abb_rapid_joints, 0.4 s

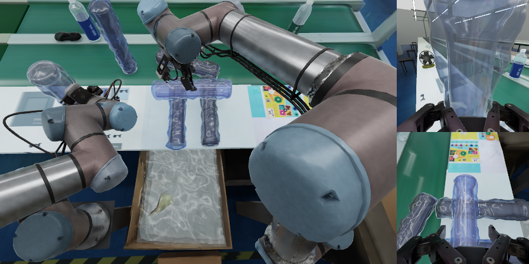R joints 120 -60 77 -96 -107 -57, 524 -19 164, 0 -34 -94, -100 1 0, 87. L joints 38 -99 135 -86 -32 47, 427 415 192, 46 78 -42, 86 -50 0, 63. Camera 76 -8 743, 36 -4 -93, -3 -100 3
T_ROB_R: MoveAbsJ [119.7,-60.5,76.9,-95.8,-107.1,-57.5], vmax, fine, tool0;
T_ROB_R: g_MoveTo 87.3;
T_ROB_L: MoveAbsJ [37.6,-99.5,134.8,-86.0,-32.4,46.7], vmax, fine, tool0;
T_ROB_L: g_MoveTo 63.3;

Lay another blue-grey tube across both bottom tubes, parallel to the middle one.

T_ROB_R: MoveAbsJ [119.7,-61.1,75.5,-93.9,-107.1,-57.5], vmax, fine, tool0;
T_ROB_R: g_MoveTo 87.1;
T_ROB_L: MoveAbsJ [37.4,-100.2,134.2,-84.8,-32.5,46.6], vmax, fine, tool0;
T_ROB_L: g_MoveTo 22.5;
